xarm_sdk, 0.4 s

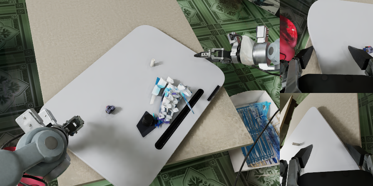R 720 -254 44, 45 64 -63, 28 -76 -58, 84. L 436 232 36, 57 -14 -81, 44 -77 45, 84. Camera -2 208 873, 55 -20 -81, -12 -98 16
right.set_servo_cartesian([719.8, -253.8, 43.6, -137.1, -31.5, -5.4])
right.set_gripper_position(703)
left.set_servo_cartesian([436.5, 231.7, 36.2, 150.7, -22.3, 41.9])
left.set_gripper_position(702)

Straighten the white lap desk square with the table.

right.set_servo_cartesian([680.8, -263.9, 42.5, -136.5, -31.9, -4.6])
right.set_gripper_position(695)
left.set_servo_cartesian([473.3, 246.7, 36.9, 149.8, -26.2, 41.3])
left.set_gripper_position(695)
